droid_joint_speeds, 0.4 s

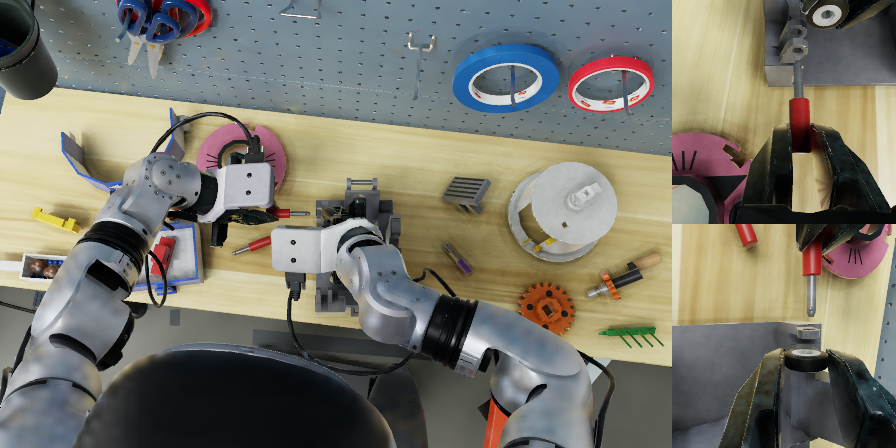R joints -52 -25 72 -2 -9 50 20, 276 14 81, 41 39 -82, 86 12 49, 23. L joints -44 29 -28 55 2 -12 -62, 285 89 62, 7 -66 -75, -99 -12 1, 11. Camera 105 -19 811, 23 3 -97, 14 -99 0

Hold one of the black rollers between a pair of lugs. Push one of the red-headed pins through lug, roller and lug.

[0.00, 0.00, 0.00, 0.01, 0.00, -0.01, 0.00, 1.00, -0.03, -0.01, 0.00, 0.08, 0.00, -0.05, -0.02, 1.00]
